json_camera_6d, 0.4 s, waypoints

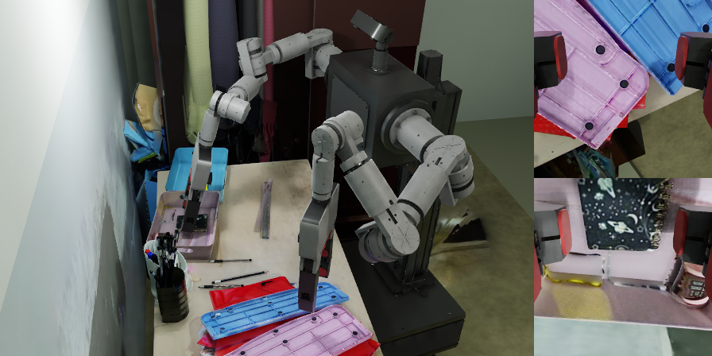R -267 130 1970, -26 80 54, 7 57 -82, 106. L 123 285 1512, 0 82 58, 40 -53 75, 106. Camera 1261, 0 -83 -56
{"right": {"position": [-0.267, 0.130, 1.970], "rotation": [0.962, 0.174, 0.210, 0.075, 0.572, -0.817], "gripper": 0.106}, "left": {"position": [0.123, 0.285, 1.512], "rotation": [-0.918, -0.230, 0.324, 0.397, -0.527, 0.751], "gripper": 0.106}}

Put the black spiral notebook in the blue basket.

{"right": {"position": [-0.267, 0.141, 1.977], "rotation": [0.962, 0.174, 0.212, 0.078, 0.571, -0.817], "gripper": 0.099}, "left": {"position": [0.123, 0.285, 1.513], "rotation": [-0.917, -0.231, 0.325, 0.399, -0.527, 0.751], "gripper": 0.106}}
